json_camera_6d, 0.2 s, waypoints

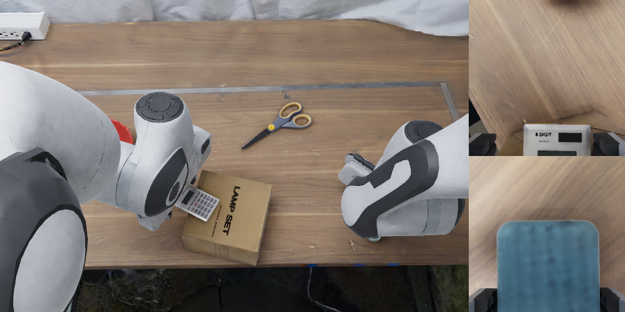R 302 114 917, 0 53 85, 74 57 -35, 78. L -110 80 861, -1 54 84, 48 -74 48, 77. Camera 876, 0 -53 -85
{"right": {"position": [0.302, 0.114, 0.917], "rotation": [0.669, -0.632, 0.391, 0.743, 0.570, -0.351], "gripper": 0.078}, "left": {"position": [-0.110, 0.080, 0.861], "rotation": [-0.876, -0.411, 0.251, 0.482, -0.736, 0.475], "gripper": 0.077}}

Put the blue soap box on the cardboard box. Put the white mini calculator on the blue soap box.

{"right": {"position": [0.300, 0.115, 0.929], "rotation": [0.669, -0.630, 0.393, 0.743, 0.568, -0.354], "gripper": 0.078}, "left": {"position": [-0.108, 0.077, 0.872], "rotation": [-0.880, -0.403, 0.252, 0.476, -0.746, 0.467], "gripper": 0.077}}
